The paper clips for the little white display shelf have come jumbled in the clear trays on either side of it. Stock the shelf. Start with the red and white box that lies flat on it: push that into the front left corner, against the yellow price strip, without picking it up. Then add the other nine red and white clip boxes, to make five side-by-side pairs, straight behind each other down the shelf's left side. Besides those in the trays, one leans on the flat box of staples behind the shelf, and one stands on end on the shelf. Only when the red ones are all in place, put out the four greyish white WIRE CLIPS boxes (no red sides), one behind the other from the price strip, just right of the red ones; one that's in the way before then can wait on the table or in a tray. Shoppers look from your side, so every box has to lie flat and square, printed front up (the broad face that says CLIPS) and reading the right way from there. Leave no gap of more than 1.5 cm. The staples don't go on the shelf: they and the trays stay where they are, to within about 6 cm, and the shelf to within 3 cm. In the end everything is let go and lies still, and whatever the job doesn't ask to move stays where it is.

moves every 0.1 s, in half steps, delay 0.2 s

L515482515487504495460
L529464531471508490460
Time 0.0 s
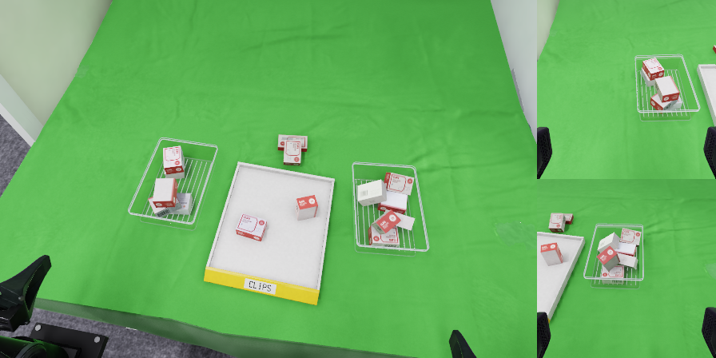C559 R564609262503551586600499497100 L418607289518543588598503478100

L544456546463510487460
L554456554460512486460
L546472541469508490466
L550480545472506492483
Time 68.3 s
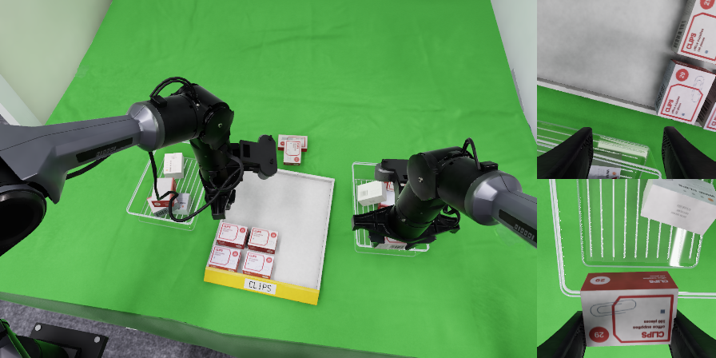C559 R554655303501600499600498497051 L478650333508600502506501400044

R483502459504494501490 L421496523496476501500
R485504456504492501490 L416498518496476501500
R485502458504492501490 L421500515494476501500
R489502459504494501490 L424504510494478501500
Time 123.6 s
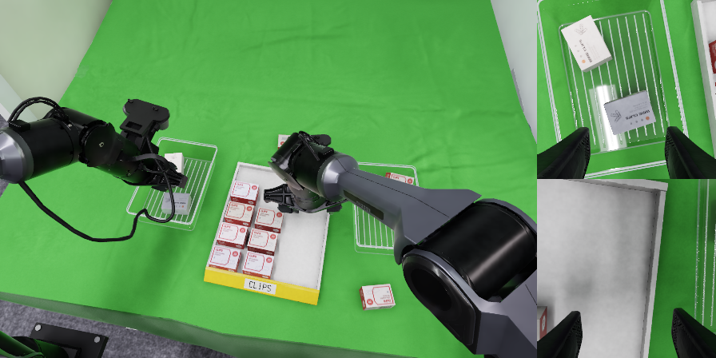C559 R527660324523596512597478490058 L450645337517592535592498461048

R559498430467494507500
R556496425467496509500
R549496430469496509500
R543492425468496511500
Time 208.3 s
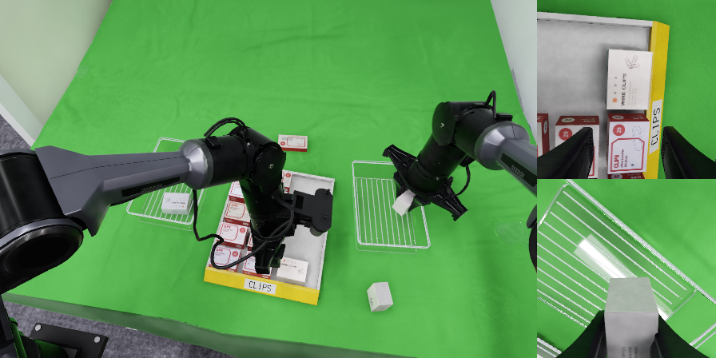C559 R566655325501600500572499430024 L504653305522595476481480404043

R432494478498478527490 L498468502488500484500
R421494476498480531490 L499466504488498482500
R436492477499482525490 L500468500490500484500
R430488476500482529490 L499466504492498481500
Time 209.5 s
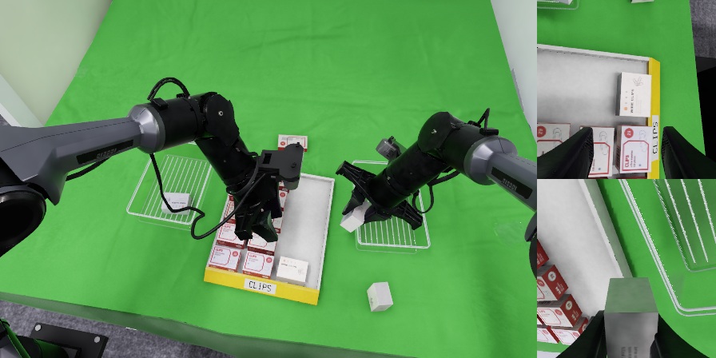C559 R538653317458591495581534452024 L503643311547582467480473406043

R436468487511488530490 L500462510498498480500
R432464486511488534490 L499458513497498478500
R444470487510490527490 L499464506498500482500
R445466489512490526490 L500462508498498482500
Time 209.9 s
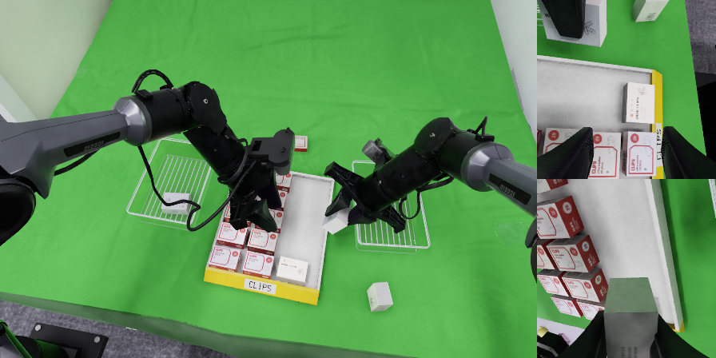C559 R527649315443582496575551458024 L503638314557575467480474406043

R449466490512492526490 L498464509498498482500
R449464490512492526490 L500464508498498482500
R461472490510494520490 L499470504499500486500
R467474491510494518490 L500472502499500488500
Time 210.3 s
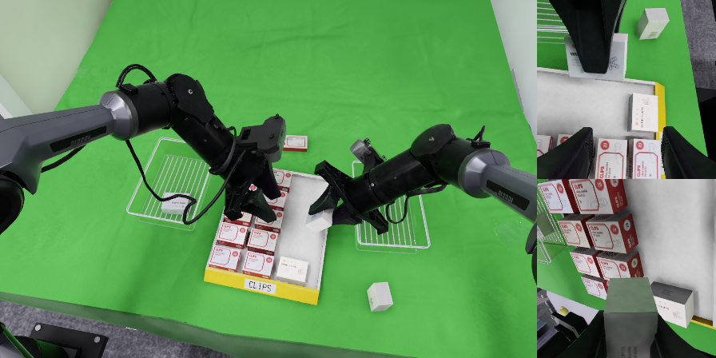C559 R519645314432573499569563463024 L503634317564570468480475405043

R472474492510494516490 L500472502499502488500
R472474494509496514490 L498472500499502488500
R474476493507496513490 L498474500500500490500
R476478493507496513490 L500474500500500490500
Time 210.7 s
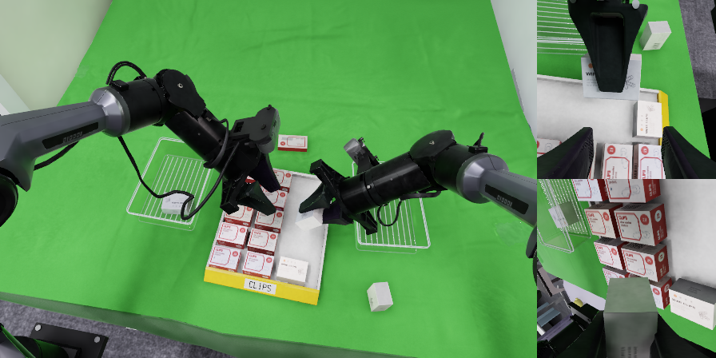C559 R515643314426568501564569466024 L503632319568567469480476405043

R476478493507496513490 L500476500500500492500
R476478493509494512490 L500476500500502492500
R480480492506494511490 L500478498500502492500
R484482491506496507490 L501480496501502494500
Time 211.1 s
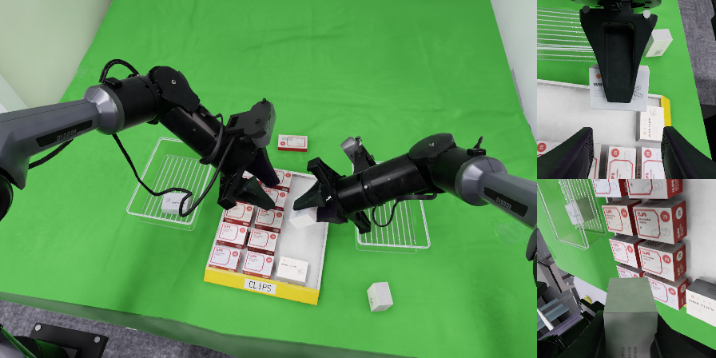C559 R513641315423564503560574468024 L503630320570565470481477405043

R490486490503496505490 L501482494499502494500
R492490490 L501484494
R492490491 L501486494
R492490491 L500486492
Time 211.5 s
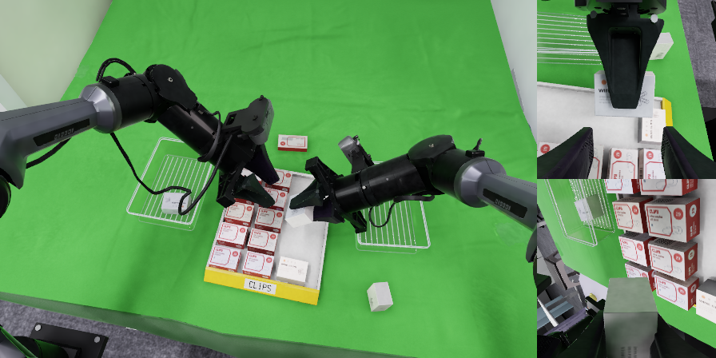C559 R511640314422562503558575469024 L503630321571564471481478404043

R494492493 L501488494
R497494495 L501492496
R498498498
hold
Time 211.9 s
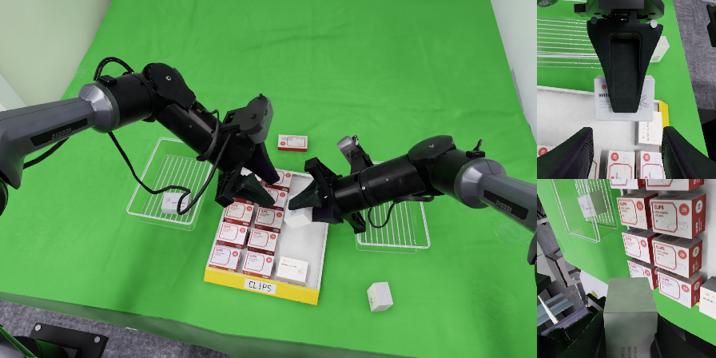C559 R511639314421561503558576471024 L503628320572563470480477405043

hold
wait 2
L515512495500500500528
L527522490500500500528
L530528489500500500516
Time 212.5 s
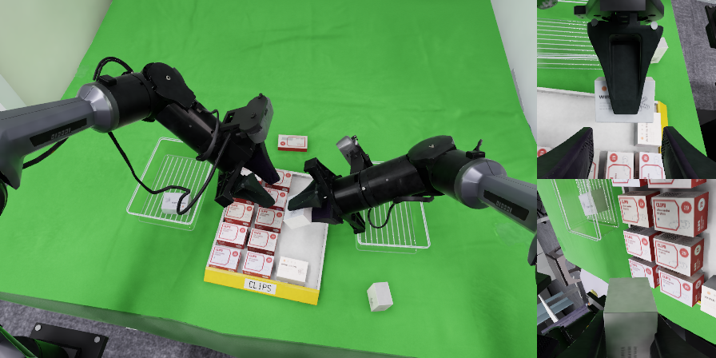C559 R511639313421561502558576471024 L503628320572562470479477405055

L525528493
L522530495
L520530496
L520530496
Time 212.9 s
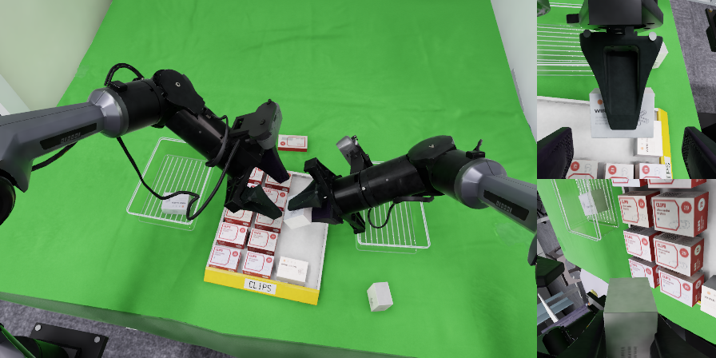C559 R511639313421561502558576471024 L507630318572562469479478405071

L519530494
L517528494
L517528494
L518526496
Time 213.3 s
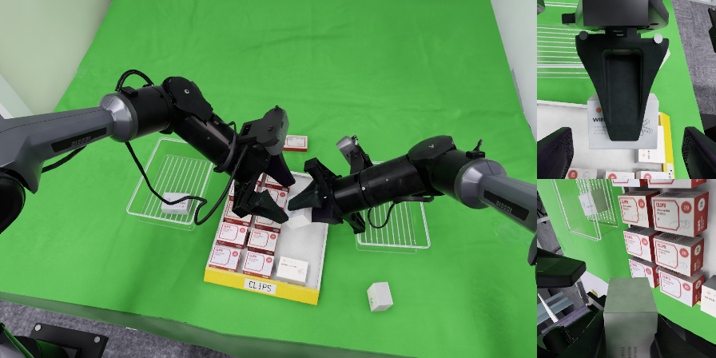C559 R511639313421561502558576471024 L509632317573562469479478405071

L514524497
L508520498
L506516501
L504516499
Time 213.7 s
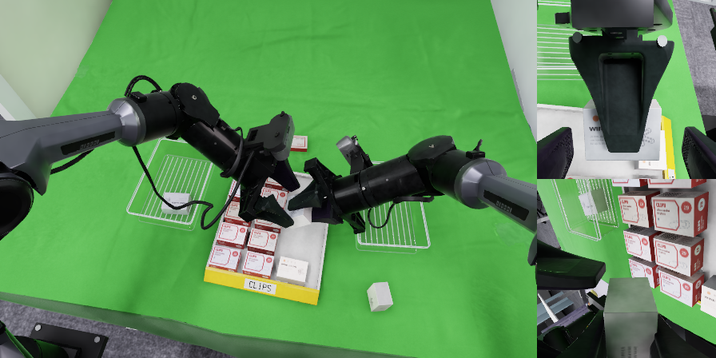C559 R511639313421561502558576471024 L511634316572562469479478405071

L504516499
L504516499
L502512500
L502508500
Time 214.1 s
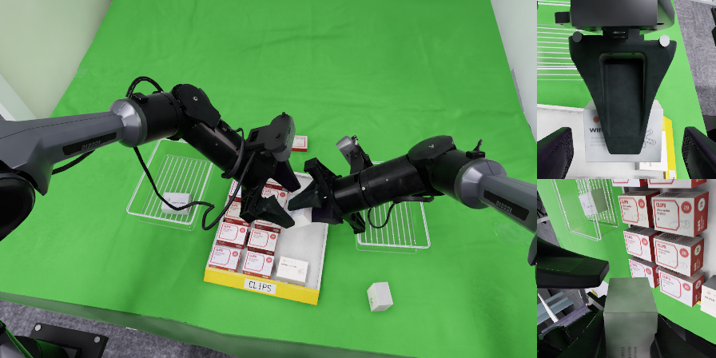C559 R511639313421561502558576471024 L511634316572562470479478405071

hold
hold
hold
hold
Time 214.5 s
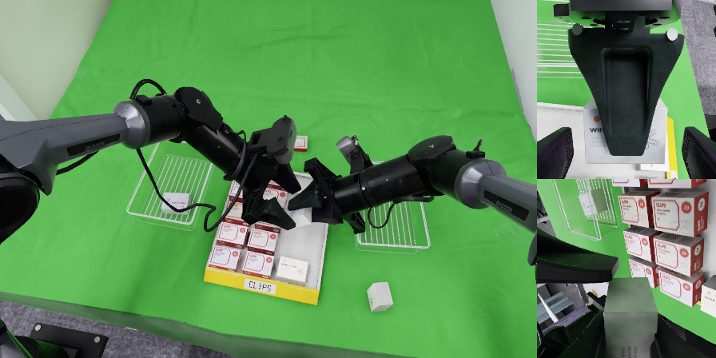C559 R511639313421561502558576471024 L512636316572562470479478405071

L500500500500500502472
L500500500500500502472
L498500500500500500484
L498500502500500500492
L498500502500500500493
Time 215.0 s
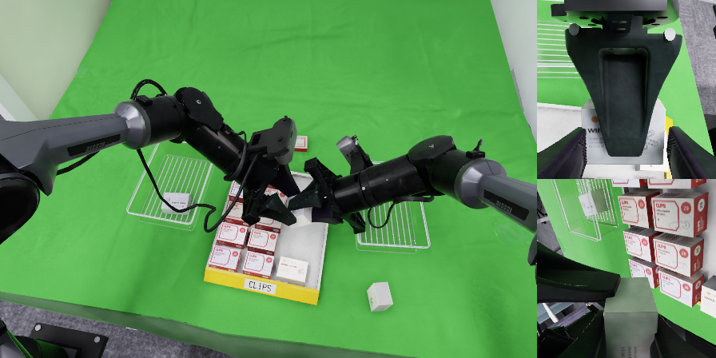C559 R511639314421561503558576471024 L512636316572562469479478405050

L498500502500500500493
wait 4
R500498500500500500514
R500498500500500500514
R500500500500500500510
hold
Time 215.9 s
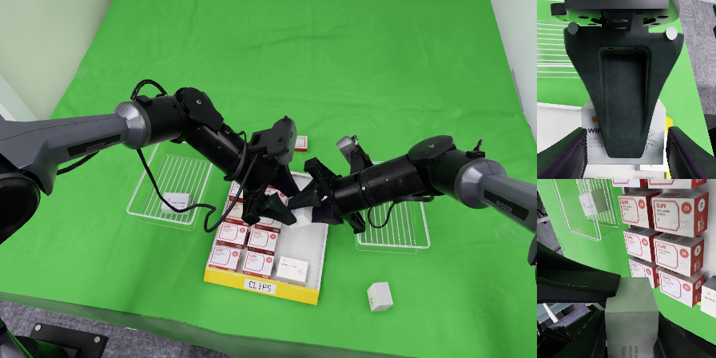C559 R511639314421561503558577471036 L512636316572563469479477405050

L502496500
L502496500
R524482497
R549464498
R544468497
R554462497 L498510492492494512490
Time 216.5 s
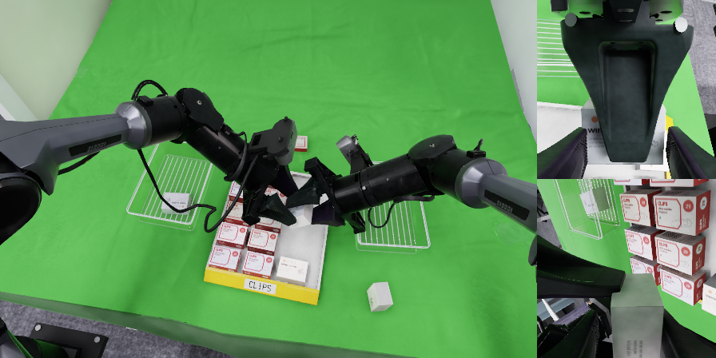C559 R512637313420560502557577471037 L512636316572563469479477405050

R562458495 L498524482485488526490
R550466496 L499522484484490522504
R543494493491508494500 L500528482485486526500
R540520487482514492500 L498532482484484530500
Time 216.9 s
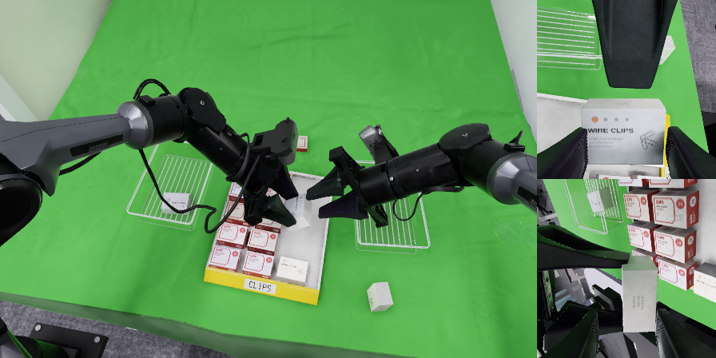C559 R519631313420559502556577471037 L511638315568566469484472405049

R546532484475520489500 L498536480481478537500
R549538479471524490500 L496538482484476538500
R548540477471524488500 L496538482486474538500
R546540478471524488500 L495538485487472537500
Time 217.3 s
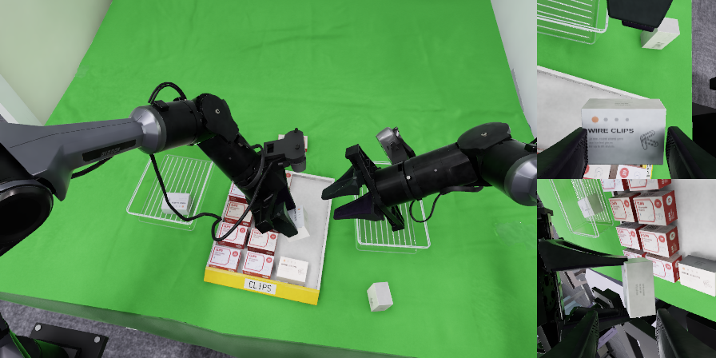C559 R525632312421562502556573461037 L510642312559574468498462408049

R546540478471526488500 L496536489489468537500
R548540476471526490500 L496534493493468536500
R548540474471526490500 L499532496497466535500
R545538472471526488500 L500532498499464533500
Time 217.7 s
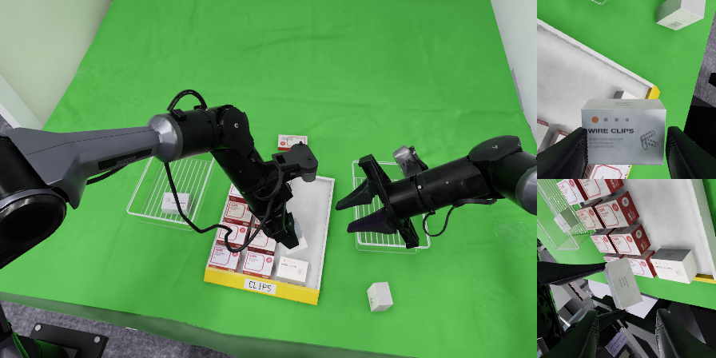C559 R532638308425566502552562441037 L508648309545584470524457413049

R545538470471526488500 L500530500501462533500
R544538468471526488500 L500528502503462532500
R542536467471526490500 L503526503506462529500
R542536465471524490500 L503524505508460527500
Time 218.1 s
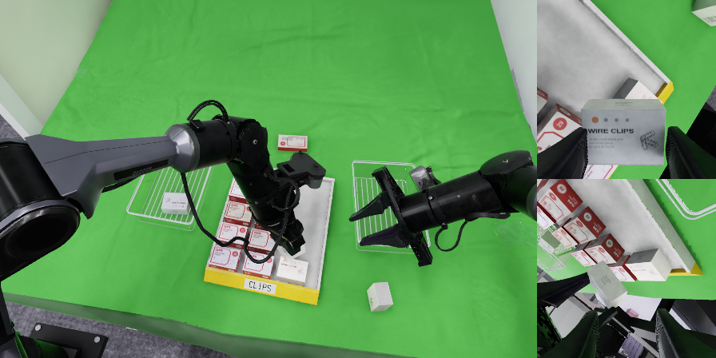C559 R538643305428569501545549426037 L507652308532592477548463420049

R539534463471524490500 L503522505511460524500
R539534461471524490500 L506520509513458522500
R538534459471526490500 L508516510514458519500
R538532459471526490500 L513514512516456517500
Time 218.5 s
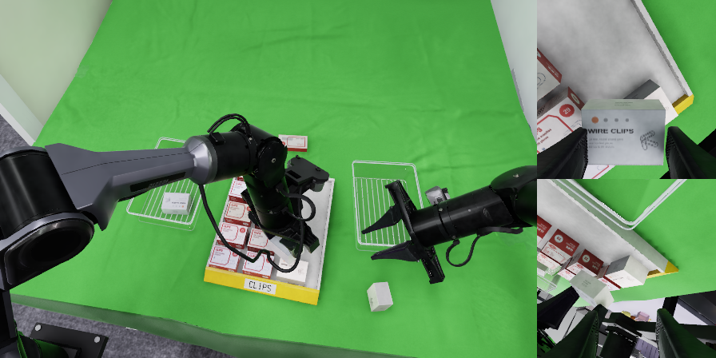C559 R542646300430571500538537415037 L507655308522596486567474430049

R536532458469526490500 L515512513519456514500
R534530456469526490500 L517510513521456512500
R524522466478518492500 L515506511515470505500
R522520469482516492500 L515504511515474503500
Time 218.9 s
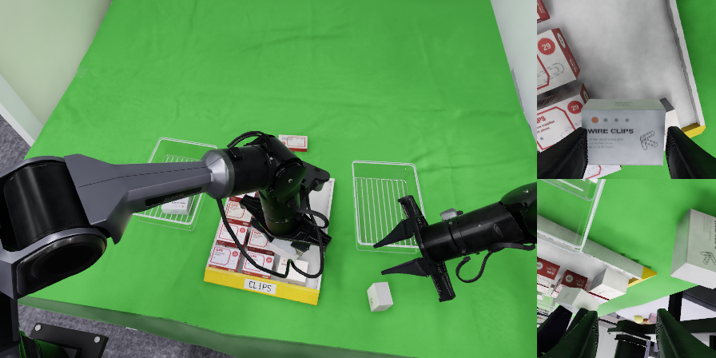C559 R547651294432573498525520405037 L508657308512599500586490450049

R520520469482514494500 L515504511515476501500
R522520467482516494500 L516504509515474501500
R517516472487512495500 L514502507512482499500
R513514475487510495500 L515500505510486498500
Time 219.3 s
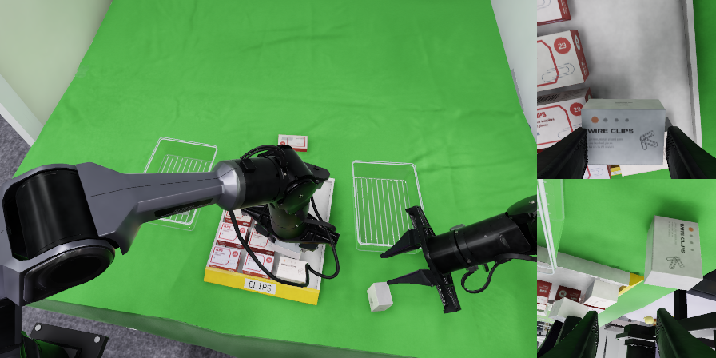C559 R549653291433574497518512402037 L509658309508599508593496462049

R513512477487508495500 L515500505510488498500
R513514475487510495500 L518500506511486496500
R515514474487510495500 L518500506511486496500
R513514473487510495500 L516500507512484498500
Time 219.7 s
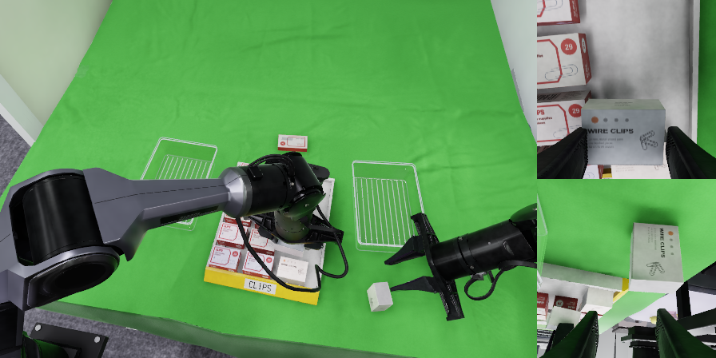C559 R550654289434575496514507401037 L510658310506599512595498469049

R512512477489508494500 L515500505510488498500
R510510481491506496500 L513500503505494497490
R509508486495504495500 L508500500
R507508486 L506502501503500497504
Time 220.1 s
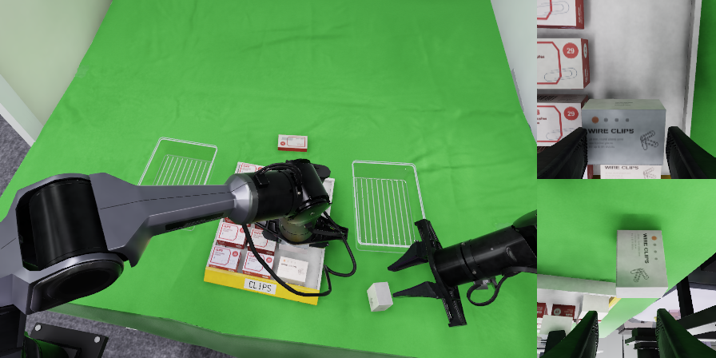C559 R552655287434575495509501400037 L511658311505598518597499478050

R505506487 L506502501
R506506489 L506502501502502498490
R506506489 L504502499
R504506491 L502502500502502500504
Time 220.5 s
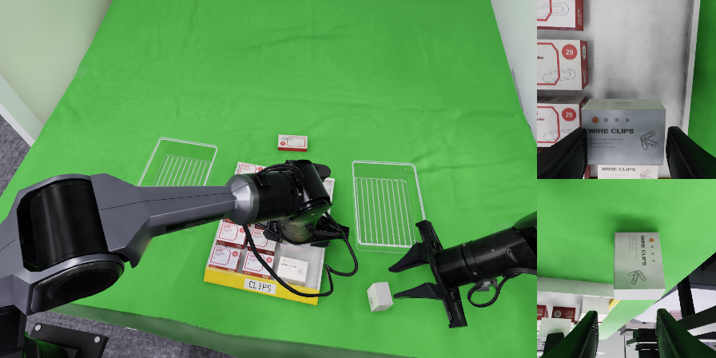C559 R552655287435575495509501400037 L512658311506598518598498478050

R503502493
L500502498500500502490
hold
L498502498500500502504
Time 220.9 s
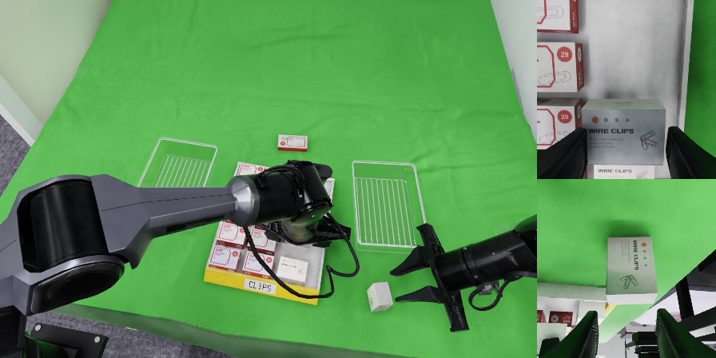C559 R552656285436576494508500400037 L512658311507598519597498477050

hold
L498500500500500500490
hold
hold
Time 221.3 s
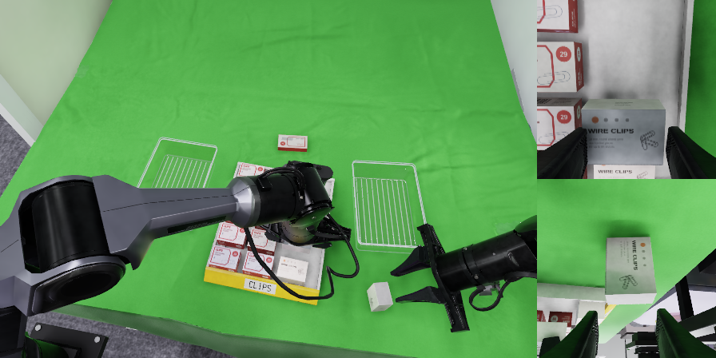C559 R552656285436576494508499400037 L512658311507598519597498477050

R489514498500500500518 L498510500
R477526497500502500518 L498520500
R471534496500500500509 L500526500
R467534499 L502526502502498500490
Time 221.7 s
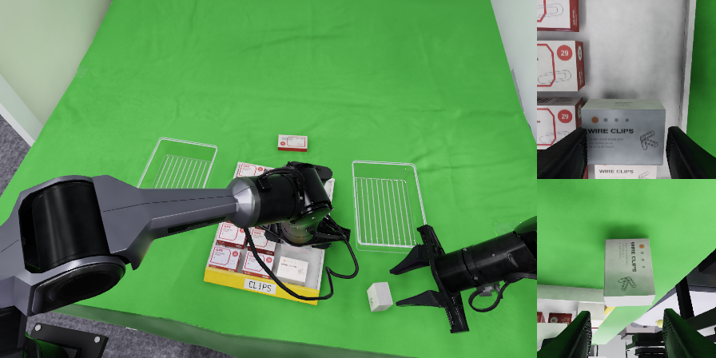C559 R552657285437577495507499400054 L512659310506598519597499477050

R472530502 L502522502
R480520502 L502514502
R482516502 L502512502
R482516502 L502510500
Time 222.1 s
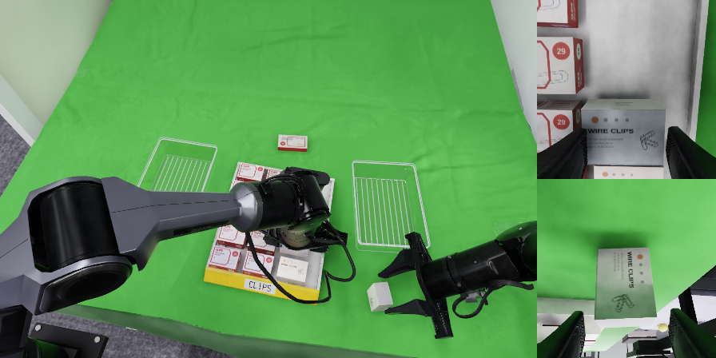C559 R548662284437577495507499400054 L511663311505598520598499478050

R482516500 L504512499
R482516500 L502512500
R482516500 L502512500
R482516500 L502512500
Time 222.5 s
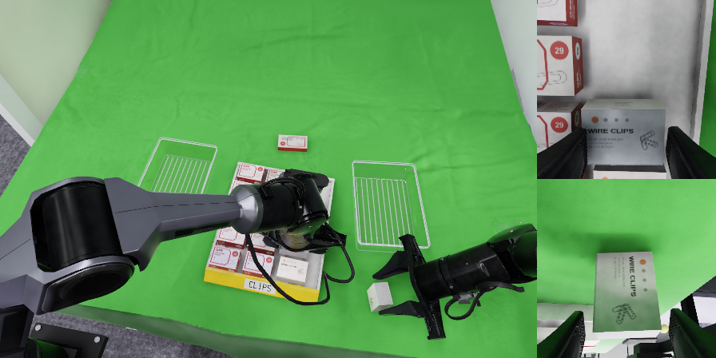C559 R547663284437577495507499400054 L511664310505598520598499478050

R486512501 L502508500
R490508500 L504506499
R492506500 L504504499
R492504500 L504502499
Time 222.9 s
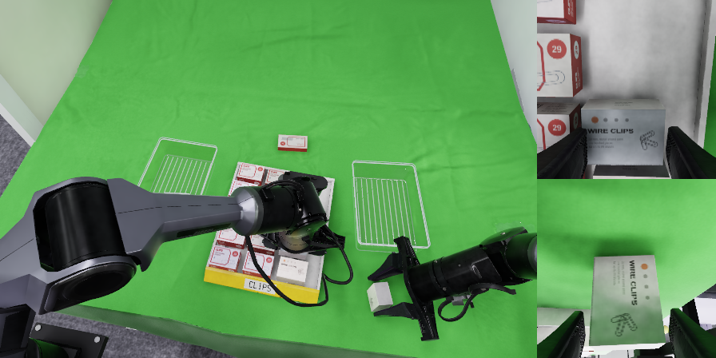C559 R545665284437577495507499400054 L511665310505598520598499478050

R492504500 L504502499
R494504499
R496502501
R498502500
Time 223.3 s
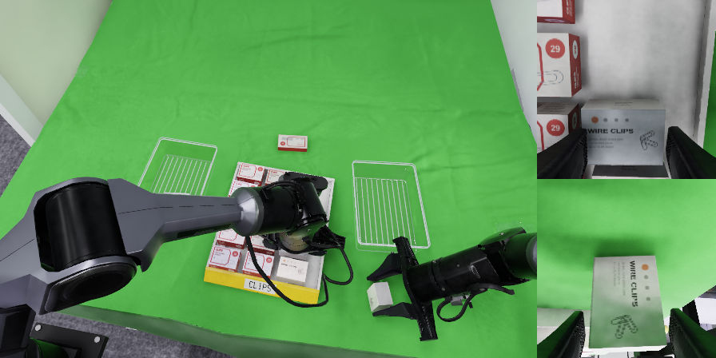C559 R545666284437577495507499400055 L511666310506598520597499478050

hold
hold
hold
hold
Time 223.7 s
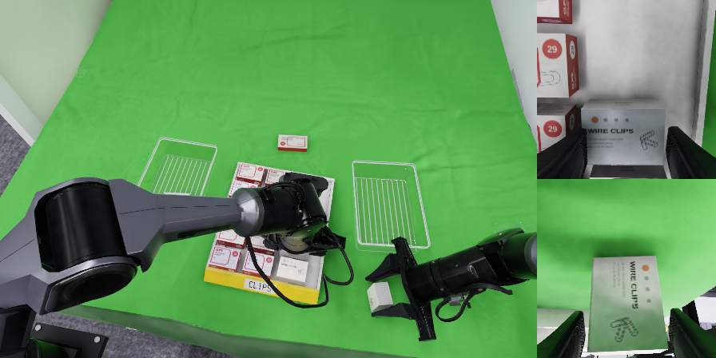C559 R544666284436577494507499400054 L512666310506598520597499478050

R500500500500500500475 L500500502500500500514
R500500500500500500475 L500500502500500500508
R500500500500500500486
R500500500500500500492
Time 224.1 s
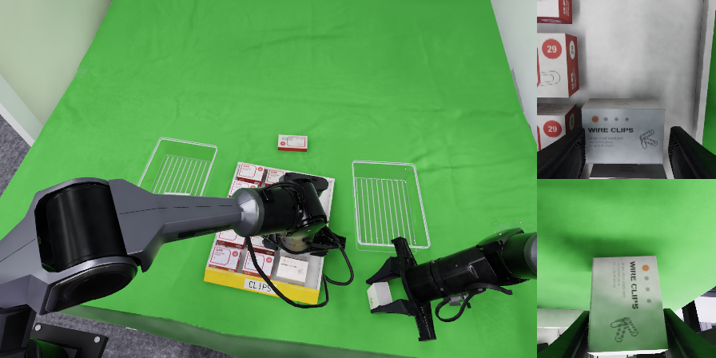C559 R544666284436577494507499400040 L512666310506598520597499478056

R500500500500500500493
R500500500500500500493
hold
R500478500 L500466498
R500456500 L499430494
R500436500 L491434494493492497500
R500428498 L484450493485482497500
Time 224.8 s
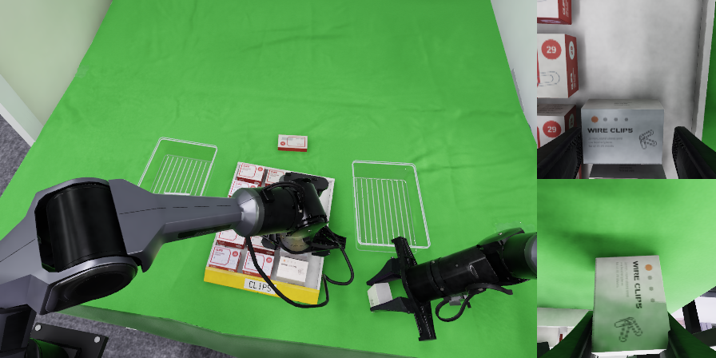C559 R544665284436577495507499400037 L512665310506598520597499478058

R500448500529464502490 L478474492478476494500
R500470500560428504490 L476484493474472495500
R502486500585398505490 L476484493474470493500
R502490502595388504490 L475484489474470493500
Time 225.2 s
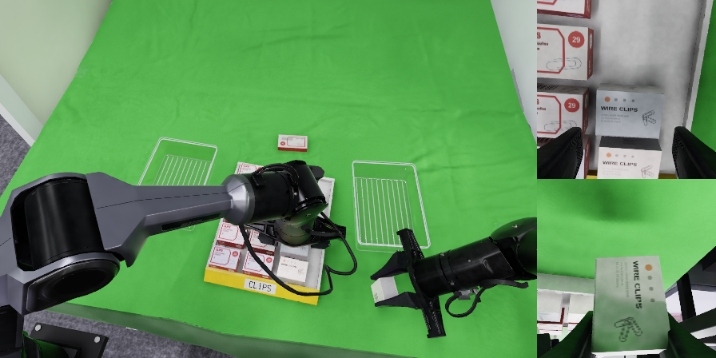C559 R544656284436576495514506401037 L510658310506599514599496486058

R503490503597386504490 L477484488474470493500
R503490505599386504490 L479482488474470493500
R505492505599386504490 L481480488474470493500
R506494507601386503490 L483478487474470491500
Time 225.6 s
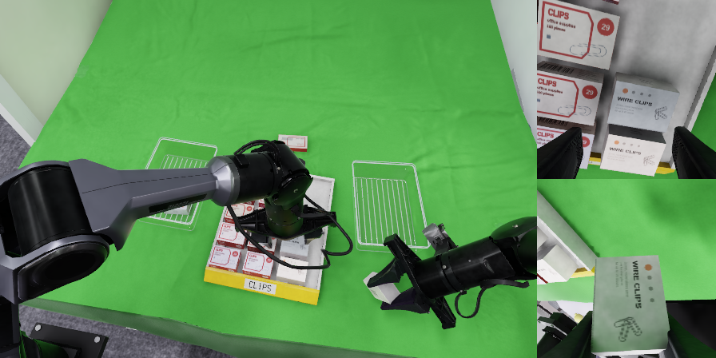C559 R544656283435576495562549439037 L507657309508600503600492502058

R506494507601386503490 L485476487474470491500
R506494507601386503490 L487474486474470491500
R502502510567416490490 L489472486471470490500
R497512513538448476490 L489470488471470490500
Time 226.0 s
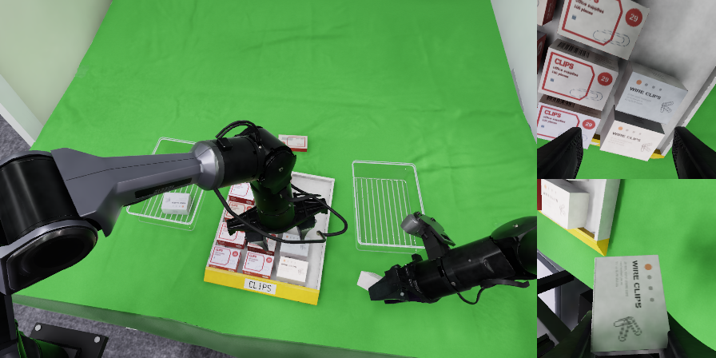C559 R545657283436576495573563528037 L505655308514599491597488521058

R494516518519476463490 L492470490473470489500
R495514526516484460490 L494468489473470489500
R491508537522488461490 L496466491473472489500
R487502544527490464490 L496464491473472487500
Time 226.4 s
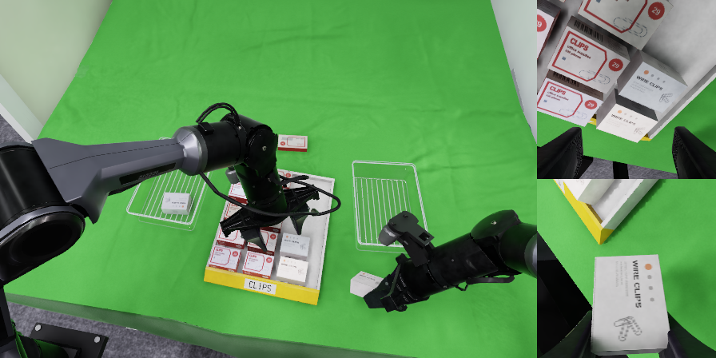C559 R543660284449586493570546555037 L504651308521596481591487538058

R478492552534492468490 L498460492472472485500
R469484558537492472490 L498458492472472485500
R456472562543492479490 L501456494472472485500
R446464565546492484490 L501456496472474485500
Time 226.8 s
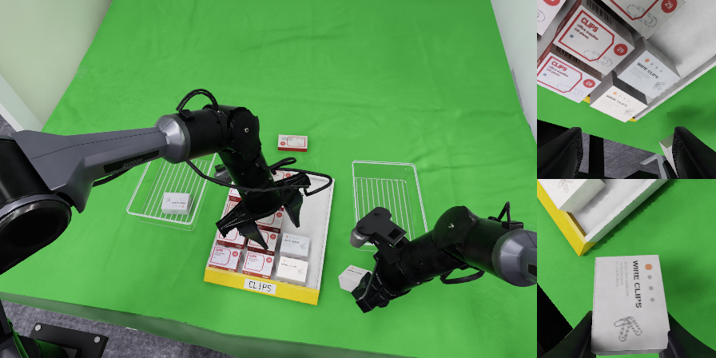C559 R539661289466594502572525565037 L504647308531591473583487554058

R439456560545492492490 L502456498474476485500
R438452556543494499490 L502458498477478487500
R444454547537496502490 L502462498481482488500
R453456539529496504490 L501466496483484489500
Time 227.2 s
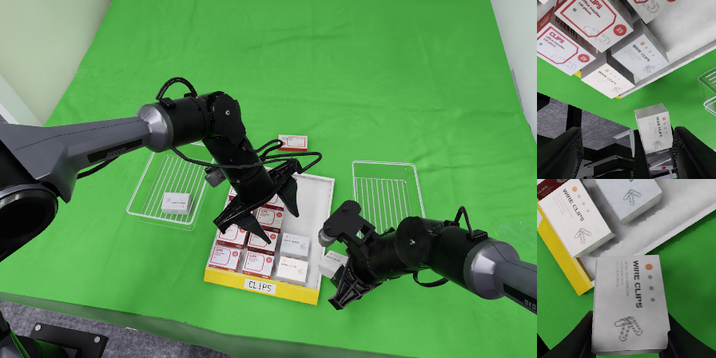C559 R530658295472594518568507573037 L505642309541585468574489566058

R460460533526498507504 L499470496486488491500
R465462528522498508490 L499474496488490492500
R469464527520498506493 L499476496488492492500
R474466524518498506493 L501478494491494494500
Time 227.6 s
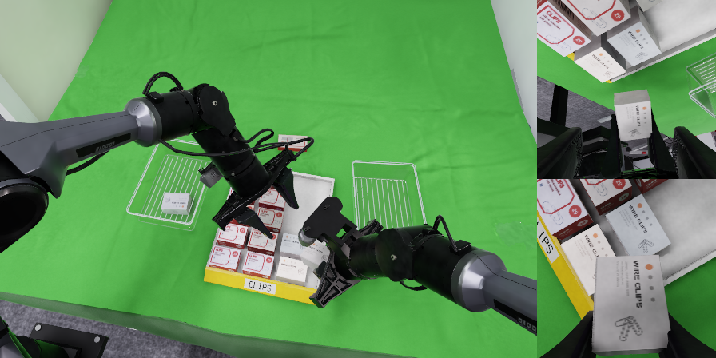C559 R523655298470592527566500575037 L505639310547581466569490572058

R476468523517498505493 L501478494491494494500
R478468523517500505490 L498480492491496496500
R478468523516500507490 L499478494491496496500
R479466525516500507490 L499478494493496495500
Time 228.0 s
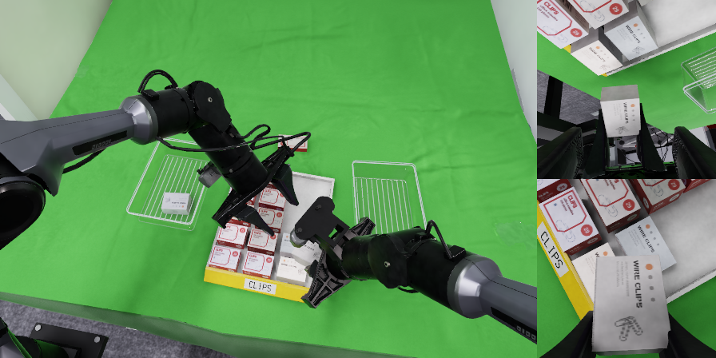C559 R521653298469590529565498576037 L505638310550580466566491574058

R483468524515500505490 L501480494493496495500
R486472521513500505490 L501482494495496495500
R490474521511500506490 L501484494495498495500
R492474520511500504490 L499486494495498497500
